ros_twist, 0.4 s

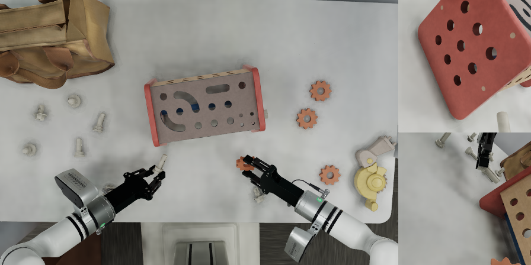R 303 -116 82, 40 74 -53, 76 6 65, 48. L 289 109 86, 34 -66 -66, -33 -75 58, 25. Camera 489 4 858, -13 0 -99, 0 -100 0

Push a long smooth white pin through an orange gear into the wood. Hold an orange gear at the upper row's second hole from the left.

right_twist: {linear: {x: 0.033, y: 0.088, z: 0.034}, angular: {x: -0.18, y: -0.59, z: 0.28}}
right_gripper: {position: 0.038}
left_twist: {linear: {x: 0.006, y: -0.066, z: 0.036}, angular: {x: -0.48, y: 0.26, z: 0.42}}
left_gripper: {position: 0.013}
